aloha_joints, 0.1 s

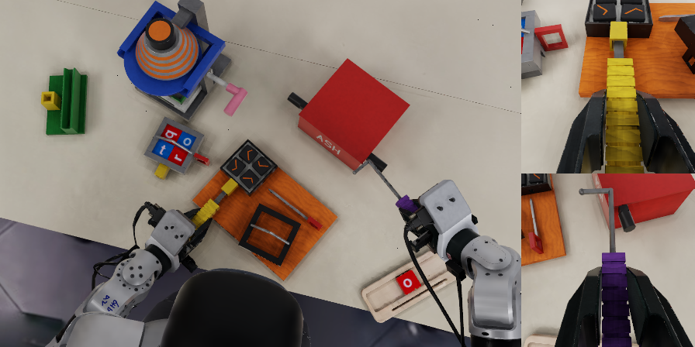R joints -7 -79 -14 -15 49 44 48, 267 -216 116, 49 54 -69, 73 -68 -2, 18. L joints 19 29 -14 -43 -17 34 2, 200 96 22, 77 -41 -50, -48 -88 -1, 20. Camera 85 -28 911, 23 5 -97, 21 -98 0
[0.328, 0.507, -0.251, -0.752, -0.289, 0.588, 0.035, 0.24, -0.115, -1.374, -0.237, -0.259, 0.850, 0.767, 0.840, 0.22]

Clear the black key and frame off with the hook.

[0.328, 0.507, -0.251, -0.752, -0.289, 0.588, 0.035, 0.07, -0.146, -1.319, -0.203, -0.125, 0.808, 0.719, 0.813, 0.05]
